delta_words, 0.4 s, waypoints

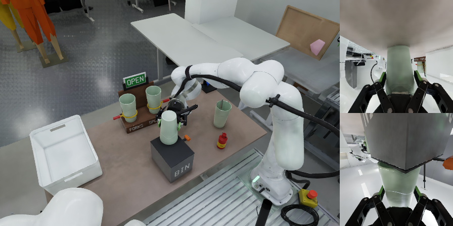R -1 740 623, -23 -11 -97, 97 -1 -23, 83. L -330 904 318, 66 45 60, -68 1 74, 83. Camera 982, 1 72 70, 100 -1 0

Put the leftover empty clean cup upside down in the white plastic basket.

R right 1 up 11 away 7 tipaway 0 L left 42 up 2 near 38
